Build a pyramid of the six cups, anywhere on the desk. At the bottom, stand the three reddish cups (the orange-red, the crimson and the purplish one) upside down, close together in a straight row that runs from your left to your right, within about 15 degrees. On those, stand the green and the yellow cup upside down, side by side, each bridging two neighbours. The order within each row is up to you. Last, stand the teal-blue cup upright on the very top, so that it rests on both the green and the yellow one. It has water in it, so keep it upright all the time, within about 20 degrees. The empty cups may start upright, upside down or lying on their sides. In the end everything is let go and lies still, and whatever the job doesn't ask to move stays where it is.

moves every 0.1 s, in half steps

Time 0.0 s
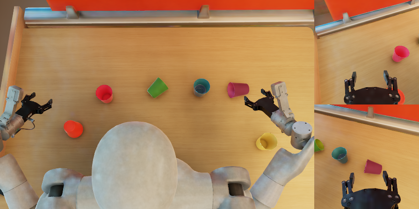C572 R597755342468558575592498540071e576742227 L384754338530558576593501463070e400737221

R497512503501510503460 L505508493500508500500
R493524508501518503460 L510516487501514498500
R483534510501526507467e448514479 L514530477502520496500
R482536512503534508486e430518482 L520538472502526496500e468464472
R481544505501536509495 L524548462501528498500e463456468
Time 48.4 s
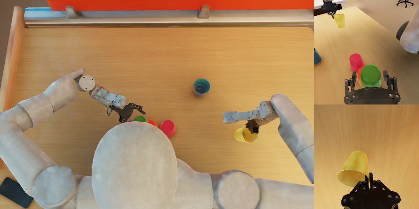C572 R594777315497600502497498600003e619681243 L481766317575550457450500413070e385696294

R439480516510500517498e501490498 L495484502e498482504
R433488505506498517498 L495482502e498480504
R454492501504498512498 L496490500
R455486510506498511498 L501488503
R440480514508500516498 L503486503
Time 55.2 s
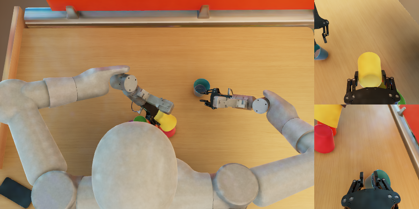C572 R547777347422554530504456590026e615687271 L504765321552582474455501411058e404678311

R512510533492494467500 L493510484519504534490
R508506529491494468500 L493510486517504533490
R501500518495496481500 L497504492510504519490
R500498515495496481500 L497504492511502520490
R508506512492496473500 L493506495515500528490e544488514
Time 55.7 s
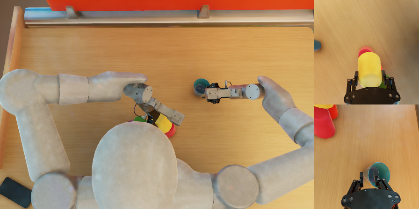C572 R551781352439577521489466593026e613684276 L502768318526596487453501412058e415671314

R501500513496496483500e495502511 L501500492510504519490e535494510
R499498513494496483500e495504513 L502500494510504519490
R507510505491498475500 L497504497514502525490
R500504506495498481500 L500500496511502520490
R500500511494496478500 L498500499510502517490
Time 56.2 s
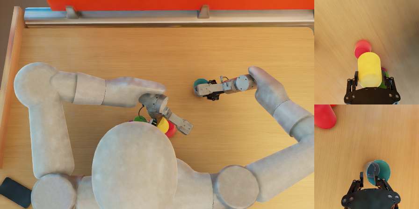C572 R551782354452587515481473595026e612684280 L502768316509599495451500413058e425668317

R505504509489496469500 L497502501512502522490
R499500513491494470500 L500502500507502514490
R499498513493494475500
R501498509497498486500 L497498503
R500498504 L498498504
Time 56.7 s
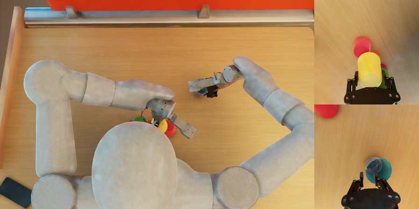C572 R552783355472596506473486595026e606682289 L502769316500600500450500414058e432667317

L498498504
R504498502
R505498504
R503500503
R504500502
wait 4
R500510500 L502504501
R498518499 L504508502
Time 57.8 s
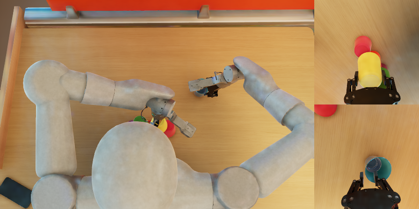C572 R553784356473596507474485595026e606682289 L501769316500600500450500413058e432667317

R497530497 L503512499
R496534494 L503514499
R496534494 L503512499
R496532494 L503508499
R498524495497498501490 L503504499500500500514
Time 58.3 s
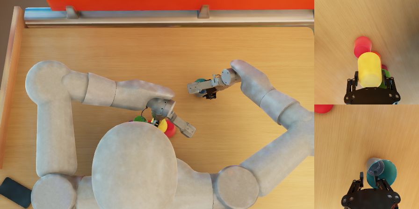C572 R552791356473596507474485595025e605685291 L501771316500600499451499413059e433668318

R498518495497498501490 L503504499500500500513
R497510497500500500477 L503504499500500500511
R498506495500500500482 L503504499
R498504495499500502492 L503492499
R500504496 L501482498
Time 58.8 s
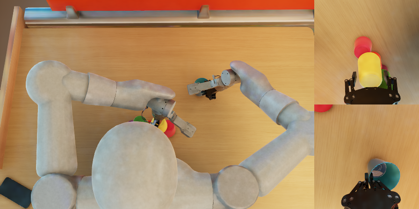C572 R552792356472596507474485595003e605685291 L502771316499600499451499413070e433667317

R498492495 L501468498
R498478495 L500458500
R491454494500490500498 L494450504
R486434497502480501498 L487448505
R473416491502470501498 L471446508
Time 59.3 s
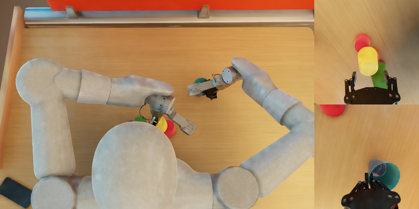C572 R551783353472596503464487592003e606682289 L499760317499600499451499413070e429660315

R467406485502464501498e509482489 L459446509
R465412486504466502498e508488490 L453456513e456452476
R469426485503472503498 L453466513e458458476
R471432482502474501498 L452472513
R470430483502474501498 L454474512
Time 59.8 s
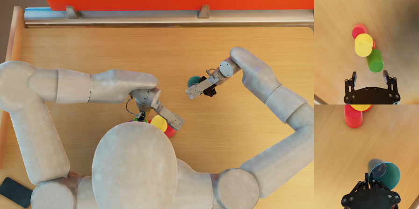C572 R543764347472596495440487579003e607678288 L488750319500600499451499413070e418650310

R466432482501474503498 L452474511
R466432482502474501498 L452474511
R463434479502472501498 L452474511
R458438476502472501498 L453476509
R459440474502472501498e487456512 L455476510
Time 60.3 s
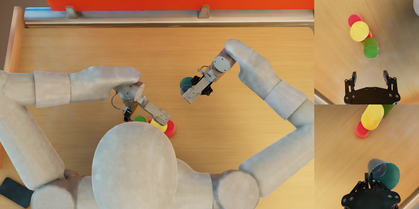C572 R536750341474596489425487565003e606673289 L477745321500600499451499413070e409646304

R452450470502472501498e481452514 L452474511
R450458469504472500498 L452474511e455494468
R446464463502472501498 L454476512e458496470
R443482460502472501498 L456476508
R441496459502472501498e469466524 L453474509
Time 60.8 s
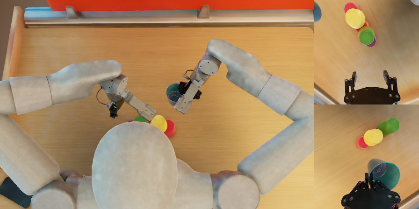C572 R522742331476596483411486543003e601666294 L464738324500600499450499413070e398643295

R441502454500472500498e463462528 L454474512
R445504456501476498498 L459478511
R441510454500478500498 L462480508
R446514457500480500498 L467482508e484484470
R465510470500488500498e467470517 L478488506e495482476
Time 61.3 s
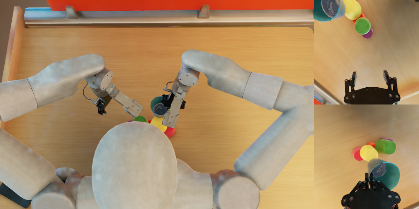C572 R509744320480596479405486527003e592660301 L455733326500600499450499413070e392641288

R471508475e472466510 L480488507
R475506481 L480488507
R474506479 L481488505
R479506483 L485492505
R483506484e481480505 L488494504
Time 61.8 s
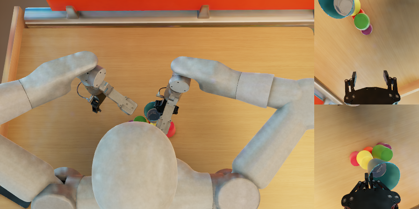C572 R503746316480596479404486526003e587656303 L451731327500600499450499413070e390640285

R487504488e482476501 L492496503
R494500493 L492494503
R491500494 L492494503e502490490
R490502492 L492496503e502490490
R489502491 L492496503
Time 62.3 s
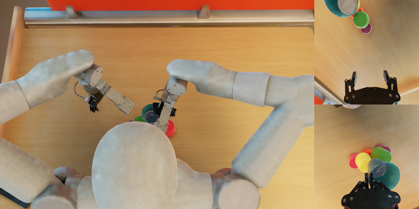C572 R501747315481596480404486526003e585654304 L449730327500600499451499413070e390639283

R489502491e487486501 L493496501
R489502489e487484501 L492494503
R496500494 L495496502
R497500497
hold
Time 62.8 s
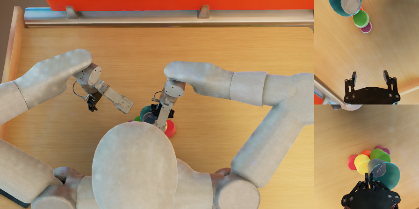C572 R499747313481596479404486525003e583652304 L448729328500600499451499413070e389639282

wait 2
R496504498502498501498
R494508500504498500498
R496506498
R499506497
R500510500503500499498
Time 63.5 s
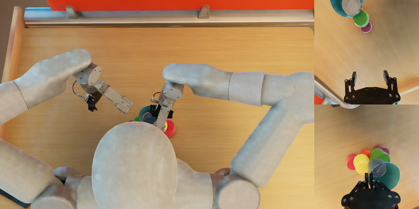C572 R499748314481596482404486524003e582652305 L448729328500600499451499413070e389639282

R498512499
R499510497
R499508497
R501506498500500500524
R501504498500500500524
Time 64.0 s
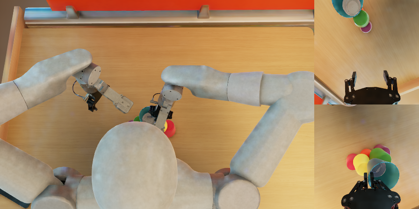C572 R498750314481597483404486524014e581652305 L448729328500600499451499413070e389639282

R501502498500500500518
hold
hold
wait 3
R500488500
R500476500
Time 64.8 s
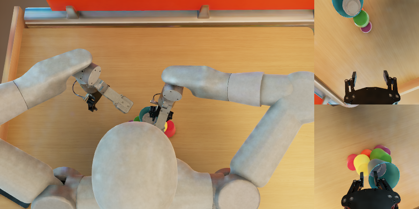C572 R499750313481597482404486524025e581652305 L448729328500600499451499413070e389639282

R499452502
R499434502
R511434500504500502540
R523444496504500502540
R532450491502500501534
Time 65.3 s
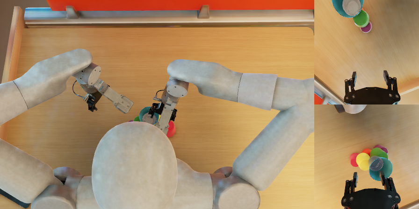C572 R502736311481597482404486525061e587647298 L448729328500600499451499413070e389639282

R535454488502500501515
R538456487502500501505e532474453
R539456488e529472449
R535462493
R526470493
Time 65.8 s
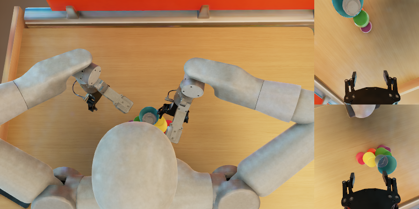C572 R511727308481597483404486525070e594643289 L448729328500600499451499413070e389639282

R514484497
R504494502e498486488
Re493486495
hold
hold
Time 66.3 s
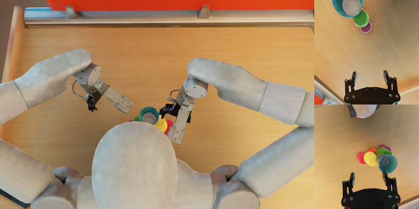C572 R512726308481597483404486525070e595641286 L448729328500600499451499413070e389639282

hold
hold
hold
hold
hold
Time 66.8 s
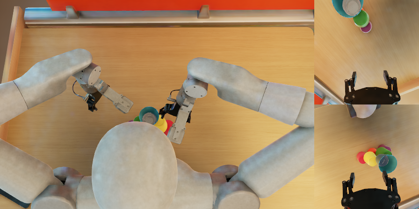C572 R512725308481597483404486524070e595641286 L448729328500600499451499413070e389639282

hold
hold
hold
hold
hold
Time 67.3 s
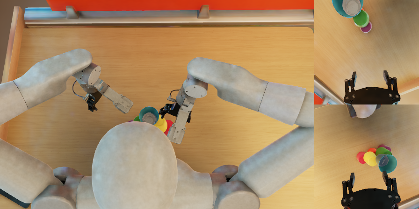C572 R512725308481597483404486524070e595641286 L448729328500600499451499413070e389639282

done
